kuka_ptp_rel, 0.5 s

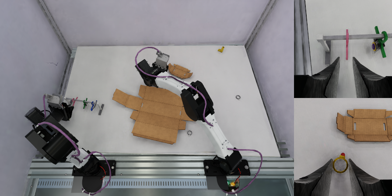R joints 41 143 118 -32 57 52, 508 -33 50, 77 -44 -46, -49 -87 2, 26. L joints 51 85 28 18 59 34, 295 458 65, 92 -22 -33, -23 -97 1, 21. Camera -167 21 946, 50 4 -87, 0 -100 -4

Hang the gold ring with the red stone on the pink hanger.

R: GRIP(0.0)
L: PTP_REL {A1 -1.82, A2 3.99, A3 -0.73, A4 6.26, A5 -0.96, A6 -1.21}
L: GRIP(20.7)
